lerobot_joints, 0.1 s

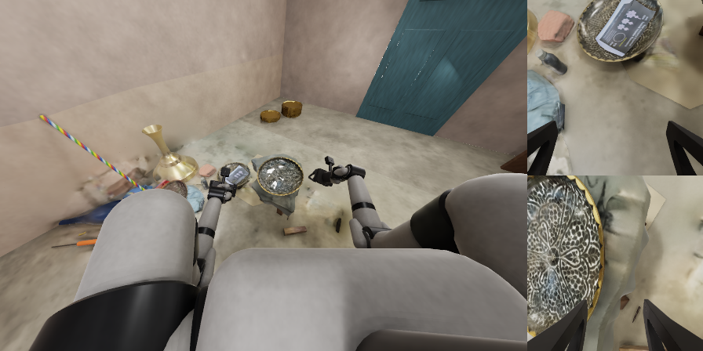R joints -7 7 11 -86 21 60 -19, 617 -210 328, 59 40 -70, 2 -88 -48, 45. L joints 6 15 -1 -97 -1 41 -1, 584 280 291, 72 13 -68, -4 -97 -23, 89. Torso joints 200. Base. Camera 64 60 923, 69 0 -72, 0 -100 0
{"right_j1.pos": -7.0, "right_j2.pos": 7.2, "right_j3.pos": 11.4, "right_j4.pos": -86.0, "right_j5.pos": 20.9, "right_j6.pos": 59.6, "right_j7.pos": -19.0, "right_grip.pos": 50, "left_j1.pos": 5.7, "left_j2.pos": 15.2, "left_j3.pos": -0.9, "left_j4.pos": -96.9, "left_j5.pos": -1.0, "left_j6.pos": 41.0, "left_j7.pos": -0.5, "left_grip.pos": 99, "t1.pos": 200.0, "forward.pos": 0.0, "left.pos": 0.0, "turn_left.pos": 0.0}

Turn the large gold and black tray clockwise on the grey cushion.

{"right_j1.pos": -9.1, "right_j2.pos": 6.2, "right_j3.pos": 12.4, "right_j4.pos": -82.7, "right_j5.pos": 22.2, "right_j6.pos": 60.7, "right_j7.pos": -20.8, "right_grip.pos": 50, "left_j1.pos": 5.7, "left_j2.pos": 15.2, "left_j3.pos": -0.9, "left_j4.pos": -96.9, "left_j5.pos": -1.0, "left_j6.pos": 41.0, "left_j7.pos": -0.5, "left_grip.pos": 99, "t1.pos": 200.0, "forward.pos": -0.1, "left.pos": 0.0, "turn_left.pos": 0.0}
